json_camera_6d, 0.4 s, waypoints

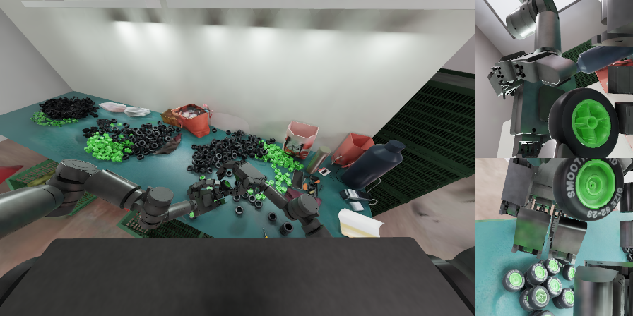R -46 118 590, -73 62 28, 36 71 -61, 61, tips -59 -57 142, -75 -126 141, -51 -146 140, -6 -90 64. L -58 126 598, 72 -63 -28, 62 42 66, 37, tips -57 86 125, -64 135 124, -38 150 126, -11 105 32. Base. Camera 829, 0 -66 -75
{"right": {"position": [-0.046, 0.118, 0.590], "rotation": [0.576, 0.347, 0.740, 0.360, 0.705, -0.611], "gripper": 0.061, "thumb": [-0.059, -0.057, 0.142], "index": [-0.075, -0.126, 0.141], "middle": [-0.051, -0.146, 0.140], "ring": [-0.006, -0.090, 0.064]}, "left": {"position": [-0.058, 0.126, 0.598], "rotation": [0.294, 0.653, -0.698, 0.623, 0.423, 0.659], "gripper": 0.037, "thumb": [-0.057, 0.086, 0.125], "index": [-0.064, 0.135, 0.124], "middle": [-0.038, 0.150, 0.126], "ring": [-0.011, 0.105, 0.032]}, "base": [0.000, 0.000, 0.000]}

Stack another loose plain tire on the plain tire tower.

{"right": {"position": [-0.046, 0.118, 0.590], "rotation": [0.576, 0.348, 0.740, 0.360, 0.705, -0.611], "gripper": 0.062, "thumb": [-0.059, -0.057, 0.142], "index": [-0.074, -0.125, 0.141], "middle": [-0.051, -0.145, 0.140], "ring": [-0.006, -0.090, 0.064]}, "left": {"position": [-0.056, 0.122, 0.598], "rotation": [0.290, 0.666, -0.688, 0.618, 0.418, 0.665], "gripper": 0.036, "thumb": [-0.056, 0.086, 0.125], "index": [-0.064, 0.134, 0.124], "middle": [-0.037, 0.150, 0.126], "ring": [-0.011, 0.105, 0.032]}, "base": [0.000, 0.000, 0.000]}
